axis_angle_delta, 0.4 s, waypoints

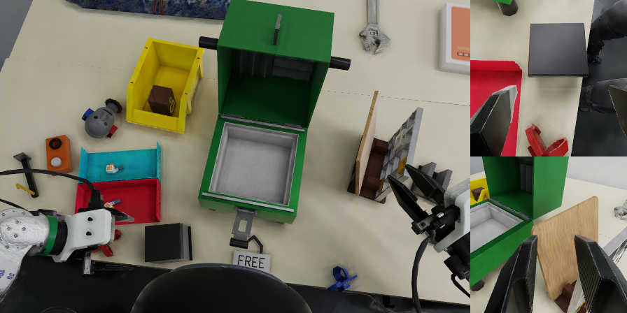R 292 -227 177, 82 55 -17, 56 -83 -1, 26. L 172 186 72, 14 -70 -70, -98 -20 1, 73. Camera 81 -3 683, 40 4 -92, 11 -99 0

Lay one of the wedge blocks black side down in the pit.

right position: 0.0 0.1 0.0
left position: 0.8 -3.0 -3.1; gripper: 7.4
